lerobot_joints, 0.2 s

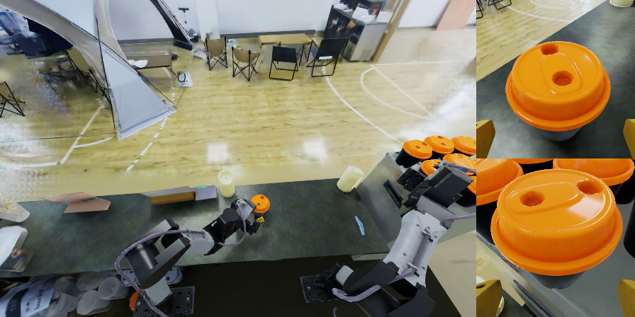R joints -52 67 66 -23 2 1, 231 -614 313, 54 -74 -41, -81 -59 0, 82. L joints -51 104 37 46 0 -1, 289 -44 77, 59 -72 -37, -77 -63 0, 93. Camera -61 28 850, 65 -3 -76, -7 -100 -2
{"right_j1.pos": -52.2, "right_j2.pos": 66.9, "right_j3.pos": 65.8, "right_j4.pos": -23.4, "right_j5.pos": 2.0, "right_j6.pos": 0.6, "right_grip.pos": 87, "left_j1.pos": -51.0, "left_j2.pos": 104.3, "left_j3.pos": 36.6, "left_j4.pos": 45.8, "left_j5.pos": 0.0, "left_j6.pos": -0.6, "left_grip.pos": 99}

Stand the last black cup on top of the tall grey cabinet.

{"right_j1.pos": -51.5, "right_j2.pos": 61.5, "right_j3.pos": 70.1, "right_j4.pos": -29.9, "right_j5.pos": 2.7, "right_j6.pos": 0.9, "right_grip.pos": 100, "left_j1.pos": -51.1, "left_j2.pos": 92.3, "left_j3.pos": 29.9, "left_j4.pos": 40.6, "left_j5.pos": -0.1, "left_j6.pos": -0.6, "left_grip.pos": 100}
